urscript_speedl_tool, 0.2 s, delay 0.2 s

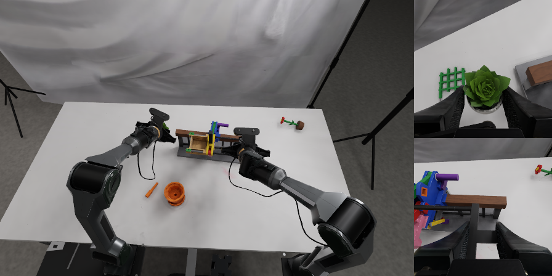R 134 718 463, 5 69 72, 100 1 -9, 33. L -196 779 584, 4 74 67, 91 25 -33, 49. Camera 910, 0 82 57, 100 0 0

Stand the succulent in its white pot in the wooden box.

speedl(in_tool([0.000, 0.000, 0.000, 0.00, 0.00, 0.00]), a=5) # right
rq_move(206) # right
speedl(in_tool([0.119, 0.182, -0.153, -0.61, 0.14, 0.08]), a=5) # left
rq_move(169) # left
